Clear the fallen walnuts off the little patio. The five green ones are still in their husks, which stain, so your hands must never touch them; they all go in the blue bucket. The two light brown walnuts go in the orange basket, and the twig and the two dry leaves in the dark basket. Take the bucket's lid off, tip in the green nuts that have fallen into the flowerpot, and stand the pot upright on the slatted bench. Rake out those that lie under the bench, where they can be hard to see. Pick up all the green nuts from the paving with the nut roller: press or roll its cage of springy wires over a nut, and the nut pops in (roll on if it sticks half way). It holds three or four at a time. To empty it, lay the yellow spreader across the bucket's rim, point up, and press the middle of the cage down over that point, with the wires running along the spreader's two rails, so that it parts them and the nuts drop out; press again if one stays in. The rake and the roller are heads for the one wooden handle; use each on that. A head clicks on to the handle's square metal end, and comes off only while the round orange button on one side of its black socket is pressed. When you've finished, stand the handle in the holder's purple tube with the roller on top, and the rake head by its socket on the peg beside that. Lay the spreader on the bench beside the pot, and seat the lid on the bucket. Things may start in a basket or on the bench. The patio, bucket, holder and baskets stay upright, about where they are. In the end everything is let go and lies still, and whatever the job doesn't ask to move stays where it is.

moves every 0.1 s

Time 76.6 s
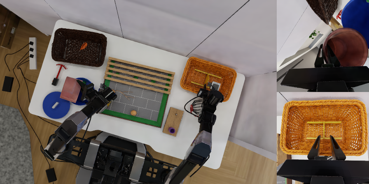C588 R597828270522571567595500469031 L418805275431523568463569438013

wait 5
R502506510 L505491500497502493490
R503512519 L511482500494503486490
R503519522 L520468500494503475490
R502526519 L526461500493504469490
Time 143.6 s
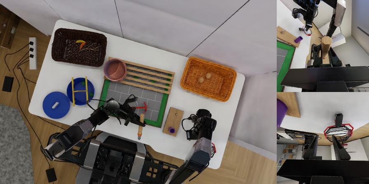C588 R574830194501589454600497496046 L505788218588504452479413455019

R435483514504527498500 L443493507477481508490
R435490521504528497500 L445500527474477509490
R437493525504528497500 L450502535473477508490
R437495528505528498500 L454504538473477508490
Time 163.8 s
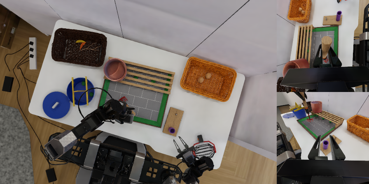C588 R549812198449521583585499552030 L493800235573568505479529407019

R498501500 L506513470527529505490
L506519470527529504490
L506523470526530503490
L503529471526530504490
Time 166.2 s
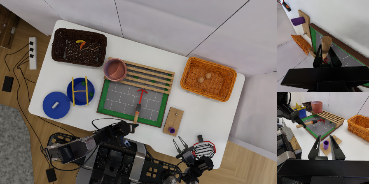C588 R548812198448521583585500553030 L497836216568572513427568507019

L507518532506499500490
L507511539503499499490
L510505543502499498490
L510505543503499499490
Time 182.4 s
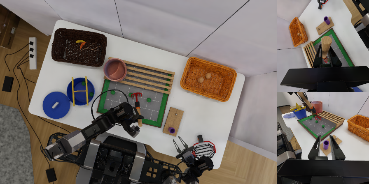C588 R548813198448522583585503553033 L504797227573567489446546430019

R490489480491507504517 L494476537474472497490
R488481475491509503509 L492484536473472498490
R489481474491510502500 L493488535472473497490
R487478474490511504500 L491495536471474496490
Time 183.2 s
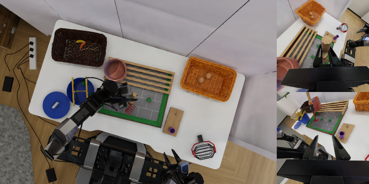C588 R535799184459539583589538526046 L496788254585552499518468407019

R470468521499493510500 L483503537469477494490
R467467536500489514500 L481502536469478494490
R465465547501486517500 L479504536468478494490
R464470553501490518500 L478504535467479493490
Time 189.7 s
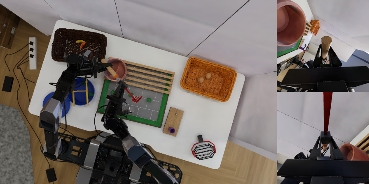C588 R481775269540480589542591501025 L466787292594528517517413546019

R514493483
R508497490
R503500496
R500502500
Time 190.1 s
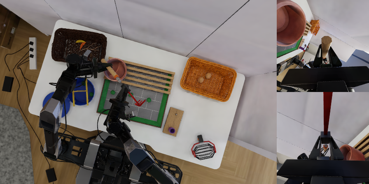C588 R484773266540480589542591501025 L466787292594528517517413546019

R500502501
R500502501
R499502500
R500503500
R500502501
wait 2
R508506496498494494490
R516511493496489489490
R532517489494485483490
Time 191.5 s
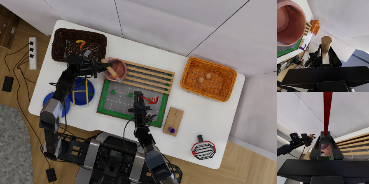C588 R500787258489488599573567516025 L466787292594528517517413546019

R548524482491481477490
R548523483492480478490
R549523484492481478490
R549524484492481478490
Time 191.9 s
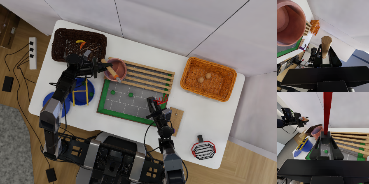C588 R515798251456509590583544536025 L466787292594528517517413546019

R548522484492481478490
R544519487493483481490
R539513489495485483490
R533511491496487485490
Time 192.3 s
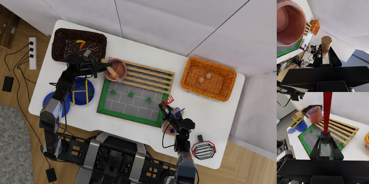C588 R529808244440532573580525554025 L466787292594528517517413546019

R530509492495488488490
R527510493496488489490
R526512493497488489490
R526519491497487490490
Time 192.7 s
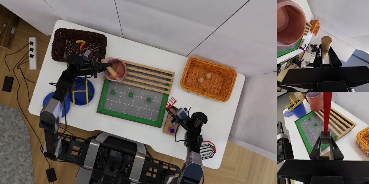C588 R539813240434546559571513569025 L466787292594528517517413546019

R527521490497487491490
R526526488499486494490
R524529486502485498490
R519535485505486504490
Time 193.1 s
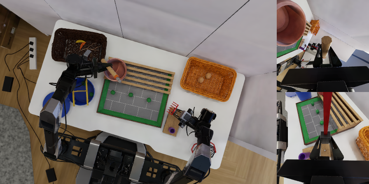C588 R547822234426550545554504584025 L466787292594528517517413546019

R515537485507487510490
R511533487506491510490
R509527490504494509490
R505513495502497505490
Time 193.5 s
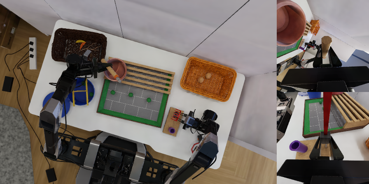C588 R550834229415538538541502591025 L466787292594528517517413546019

R503504500
R501499501
R501498501
R501498501
R501498501
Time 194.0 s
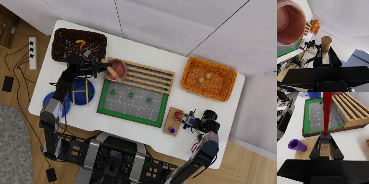C588 R551835229415537538541502591025 L466787292594528517517413546019

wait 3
R502505500
R504511500
R504515500
R502518500
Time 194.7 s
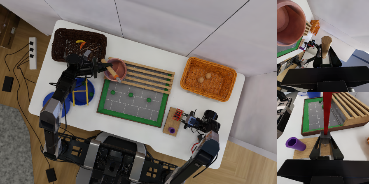C588 R552837229415537538542502591025 L466787292594528517517413546019

R500519500
R499520500
R499519499
R499518499
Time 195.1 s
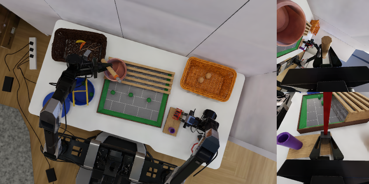C588 R552843230415537539542502591025 L466787292594528517517413546019

R499511499
R499506499
R499503499
R499503499
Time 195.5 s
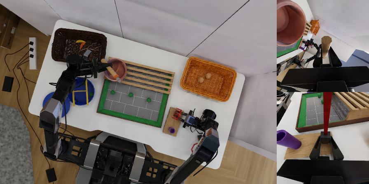C588 R552844230415537539542502591025 L466787292594528517517413546019

R499503499
R499502499
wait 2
R500501499499499500523
R500501500500499500523
R500501500499500500518
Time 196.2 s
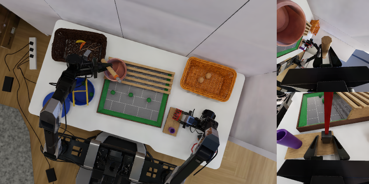C588 R552845229415537538541503591044 L466787292594528517517413546019

hold
R512493496
R523489490
R538486484496505496500
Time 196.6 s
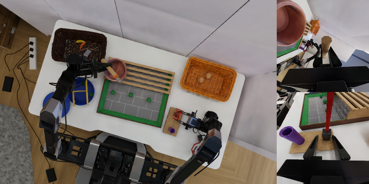C588 R557843226415538537541503591045 L466787292594528517517413546019

R545486478490508492500
R537488479485512487500
R527490483482516482500
R517493482481515480500
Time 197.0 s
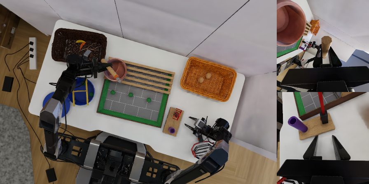C588 R570842218432563538558515580045 L466787292594528517517413546019

R515494481480514480500
R516495481479514481500
R515495482479514481500
R514496482480514481500
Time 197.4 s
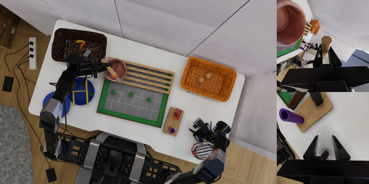C588 R578841210460588524578519559045 L466787292594528517517413546019

R514496483480514481500
R514496482479514481500
R513496482478514481500
R513496485480512482500
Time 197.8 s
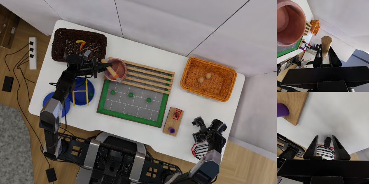C588 R585841201489599499593510535045 L466787292594528517517413546019

R512496486482511484500
R509497490487509489500
R505500493490506493500
R502500497495503496500
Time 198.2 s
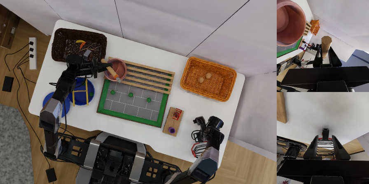C588 R588840197504598483597501523045 L466787292594528517517413546019

hold
hold
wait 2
R501510498
R503520496502501500500
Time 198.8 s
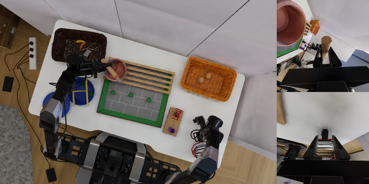C588 R589842198505599484597499523045 L466787292594528517517413546019

R502526494
R502526492
R501522494
R500519495
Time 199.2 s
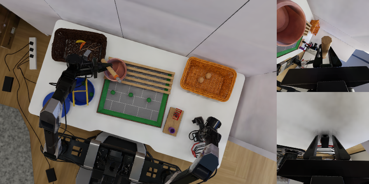C588 R590850196505599484598498522045 L466787292594528517517413546019

R500511497500500501460
R500505498500500501460
R501501499501501501469
R501501499501501501477
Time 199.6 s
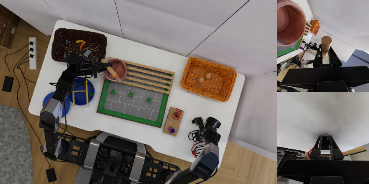C588 R589852196505599484598499522025 L466787292594528517517413546019

R501501499501500501477
R500501499501500501477
R500489499
R500477500
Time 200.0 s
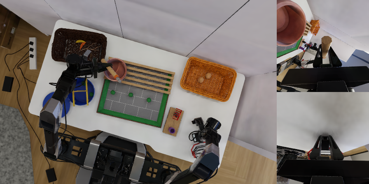C588 R589851195503599483598501522025 L466787292594528517517413546019

R501469500
R503465503
R502478502
R501490501
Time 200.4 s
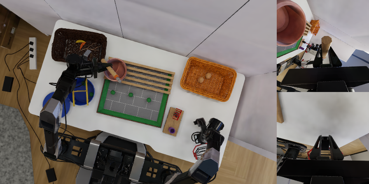C588 R589842195503599484598500522025 L466787292594528517517413546019

R500497500
hold
hold
hold
hold
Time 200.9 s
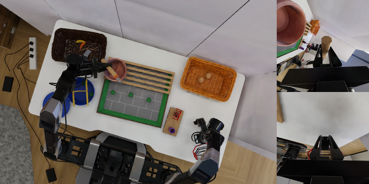C588 R589842195503599484598500522025 L466787292594528517517413546019

hold
R491492502504499503490 L508499491505502499490
R481485504508499506490 L517498482510504497490
R467472507515498510490 L532497465518509495490
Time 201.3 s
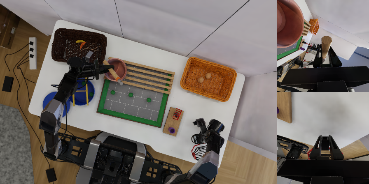C588 R585838197497600493598505522025 L470786288596524516516408537019

R455466509519497513490 L540496455523511493490
R450461509521496514490 L545497449524513492490
R450461509522496514490 L545498449524513492490
R451462510522496514490 L545498450524512493490
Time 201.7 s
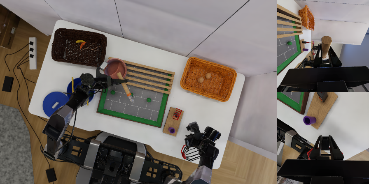C588 R565823201475595521594518530025 L487785270599509506509400501019

R450462510522496514490 L545498449524512493490
R450462509522497515490 L545499449524513492490
R449462508522497515490 L545500450524513492490
R454466507520496513490 L546502451523512493490
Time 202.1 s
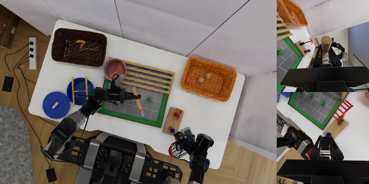C588 R546808206456577547588527539025 L504783251600499491496406466019

R458470506518496511490 L546500451523512492490
R470479505513497508490 L541497455522512492490
R478485502509497506490 L537497460520511493490
R489493501504499503490 L527498471514507495490
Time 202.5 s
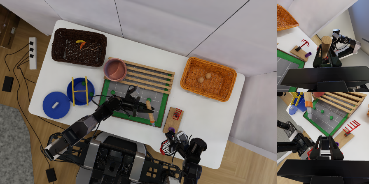C588 R536800208447563556584529546025 L518783235597494476481421442019

R495498500 L519498479509505497490
L510499489505503499490
L504499496
hold
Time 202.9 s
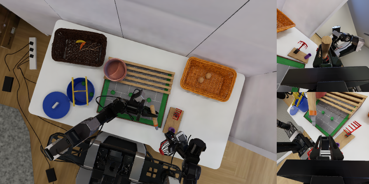C588 R535800208446562557583529547025 L522782232596494473478425438019

hold
hold
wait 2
R489504499499500500490
R478508498498500501490
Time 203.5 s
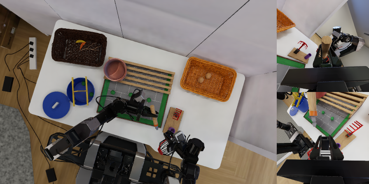C588 R532801208446563557584530545025 L522782232596494472478425437019

R469510497498499501490
R468510497498500500490
R476504502
R486497506
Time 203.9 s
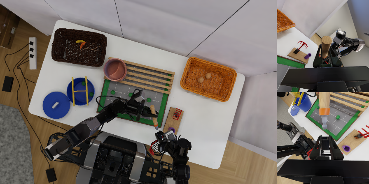C588 R522803207446564555584532544025 L522782232596494472478425437019

R495496506
R499498504
R500501502
R500501502
hold
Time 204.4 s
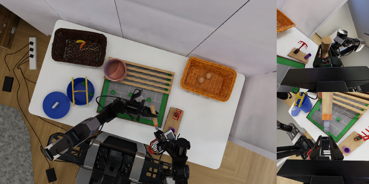C588 R522802209446563556584531545025 L522782232596494472478425437019

hold
hold
hold
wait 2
R500498502
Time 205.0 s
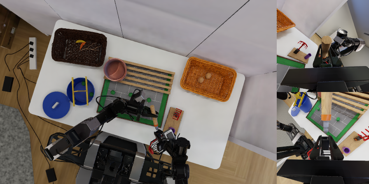C588 R522802209446564555584532545025 L522782232596494472478425437019

R500495504
R499494506
R499495507
R498495508
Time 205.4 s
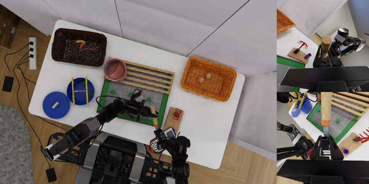C588 R521800211446564555584532545025 L522782232596494472478425437019

R498494508
R498492509500500499490
R498492510501501498490
R497492511500500501490
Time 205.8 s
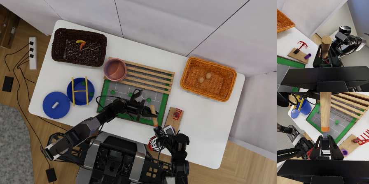C588 R521798214448565555584531544025 L522782232596494472477425437019

R496491511500497503490
R498491511501499501490
R498492510501501498490
R498491509503499498490
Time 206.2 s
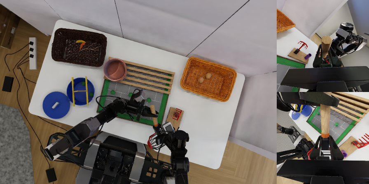C588 R520796218447565555584531544025 L522782232596494473478425437019

R497491509503497499490
R499495505500498500490
R499496504499499500490
R500496503499501501490
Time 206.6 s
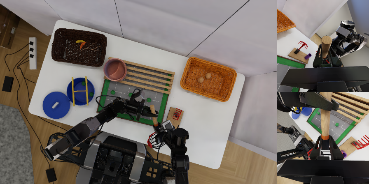C588 R519795219447567552584532544025 L522782232596494473478425437019

R500496503500503502490
R500495503503503503490
R500495503505502503490
R501495502506501501490 L501499497
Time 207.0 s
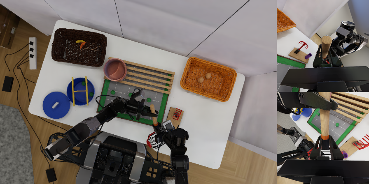C588 R519796219447565554584534542025 L522782232596495473478425437019

R500494502507499500490 L501499498
R500496501504498499490 L501499498
R501498499500499499490 L500500498
R501499497
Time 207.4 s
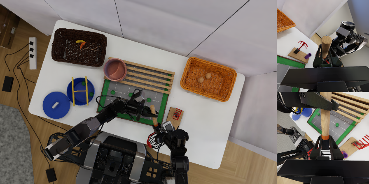C588 R519796218447565554584533543025 L522782232596495472478425437019

R502500497
R502502495
R502503494
R503504492 L499499503
